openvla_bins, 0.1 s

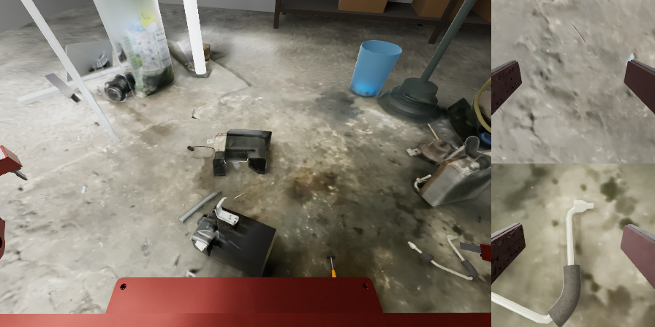R 735 263 738, 3 17 99, 100 3 -3, 77. L -775 67 757, -29 38 88, 76 -47 45, 87. Base. Camera 815, 0 -69 -73

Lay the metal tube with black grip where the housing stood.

128 133 135 128 125 124 135 128 128 128 128 128 128 236 128 128 128
